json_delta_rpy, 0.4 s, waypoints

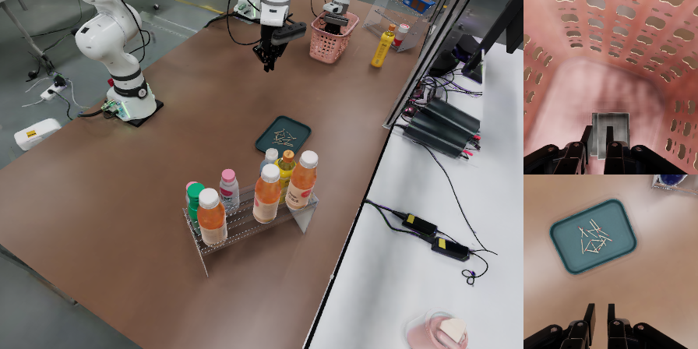R 510 -331 305, 0 0 -100, -41 -91 0, 16. L 518 382 40, 1 -27 -96, -95 -30 7, 18. Camera 888 -1139 884, -24 54 -81, 87 49 6

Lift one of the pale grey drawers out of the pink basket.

{"right": {"position": {"x": 0.1, "y": 3.1, "z": -0.7}, "rotation": {"roll": 0.4, "pitch": 0.1, "yaw": -0.6}, "grip": 0.19}, "left": {"position": {"x": 3.2, "y": -0.5, "z": -1.2}, "rotation": {"roll": -0.1, "pitch": 0.0, "yaw": 0.0}, "grip": 0.20}}
